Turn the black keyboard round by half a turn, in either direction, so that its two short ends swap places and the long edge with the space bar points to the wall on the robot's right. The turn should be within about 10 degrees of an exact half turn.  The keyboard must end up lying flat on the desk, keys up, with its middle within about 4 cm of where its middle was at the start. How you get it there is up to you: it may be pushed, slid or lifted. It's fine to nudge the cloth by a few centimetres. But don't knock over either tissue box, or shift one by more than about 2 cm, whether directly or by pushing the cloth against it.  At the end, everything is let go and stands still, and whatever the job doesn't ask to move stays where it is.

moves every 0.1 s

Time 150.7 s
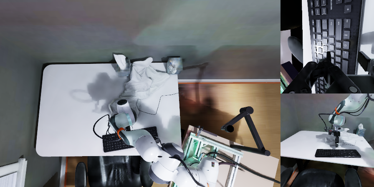C578 R474863245507580441490559580053e530737209

R500478521501495499500
R501464518501495499500
R501450514501496499500
R501440512501497499500
R502455509501498498500
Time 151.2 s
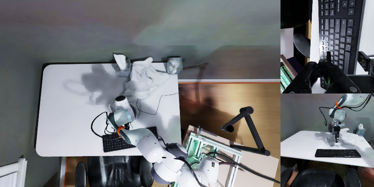C578 R473850249508580441487560579053e533733209

R502475508502498498500
R503494506502498497500
R504507506502498497500
R505511505502498496500
R505511505502498496500
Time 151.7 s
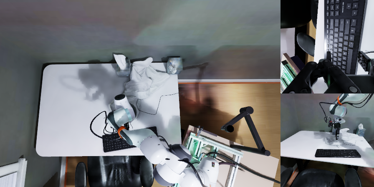C578 R473841250508580441487559579053e535729209

R503510505501499497500
R500507504
R498503504
R497500504
R497498503
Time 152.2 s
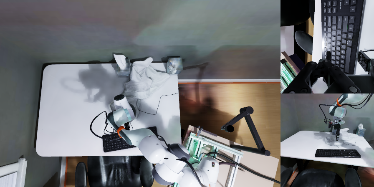C578 R474844250510581442487559580053e534731209

R498498502
R500498501
hold
hold
hold
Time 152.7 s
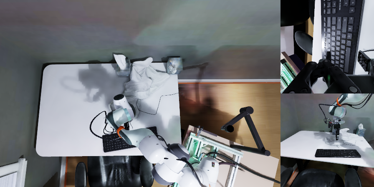C578 R473843251510581442487559580053e534731209

hold
hold
hold
hold
hold
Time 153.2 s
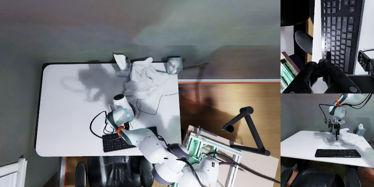C578 R474843251510581442488559580053e534731209

hold
hold
hold
hold
hold
